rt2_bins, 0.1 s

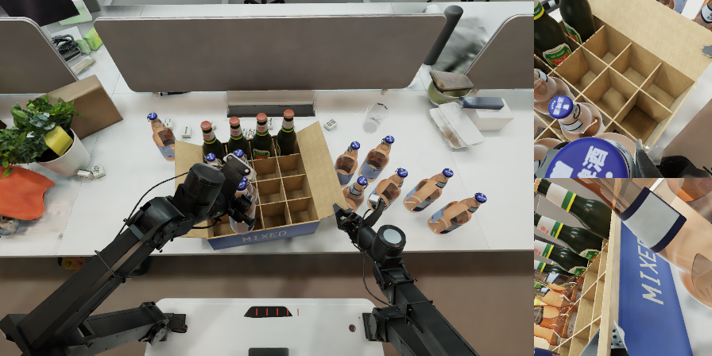R 306 -196 154, 84 49 -24, 9 -56 -82, 4. L 284 63 292, 54 -47 -70, -65 -76 0, 40. Camera -8 2 896, 48 0 -87, 0 -100 0

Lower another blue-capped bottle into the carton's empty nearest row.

0 128 128 128 128 128 128 255 128 128 128 128 128 128 255
